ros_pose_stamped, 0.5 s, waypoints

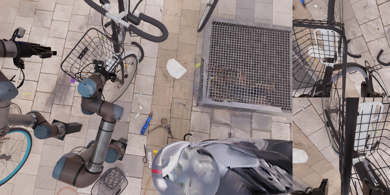R 601 -162 931, 59 4 -80, 28 92 26, 58. L 572 146 1054, 47 -31 -83, 29 94 -19, 48. Camera 389 -476 1812, 12 4 -99, 31 -95 0
right_pose: {position: {x: 0.6014, y: -0.1622, z: 0.9310}, orientation: {x: 0.177, y: 0.933, z: 0.081, w: 0.303}}
right_gripper: {position: 0.0576}
left_pose: {position: {x: 0.5717, y: 0.1457, z: 1.0538}, orientation: {x: 0.114, y: 0.949, z: -0.134, w: 0.263}}
left_gripper: {position: 0.0477}

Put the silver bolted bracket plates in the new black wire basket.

right_pose: {position: {x: 0.6017, y: -0.1624, z: 0.9306}, orientation: {x: 0.177, y: 0.932, z: 0.079, w: 0.306}}
right_gripper: {position: 0.0579}
left_pose: {position: {x: 0.5494, y: 0.1576, z: 1.0722}, orientation: {x: 0.111, y: 0.948, z: -0.132, w: 0.268}}
left_gripper: {position: 0.0480}
